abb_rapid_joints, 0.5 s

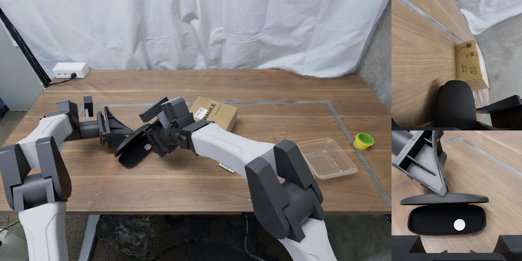R joints 36 139 113 -13 -15 -10, 490 145 50, 47 66 -59, 80 -59 -2, 33. L joints 18 152 128 -44 75 -1, 530 249 59, 39 -89 -25, -24 -36 90, 62. Camera 9 21 638, 69 1 -73, 0 -100 -1
T_ROB_R: MoveAbsJ [35.5,138.6,113.2,-12.5,-15.1,-10.0], vmax, fine, tool0;
T_ROB_R: g_MoveTo 33.1;
T_ROB_L: MoveAbsJ [18.2,152.1,127.7,-44.0,74.7,-1.0], vmax, fine, tool0;
T_ROB_L: g_MoveTo 61.8;

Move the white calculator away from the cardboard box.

T_ROB_R: MoveAbsJ [36.1,126.5,94.8,-3.5,2.9,3.9], vmax, fine, tool0;
T_ROB_R: g_MoveTo 33.5;
T_ROB_L: MoveAbsJ [15.8,138.7,109.5,-31.0,62.0,6.5], vmax, fine, tool0;
T_ROB_L: g_MoveTo 56.3;
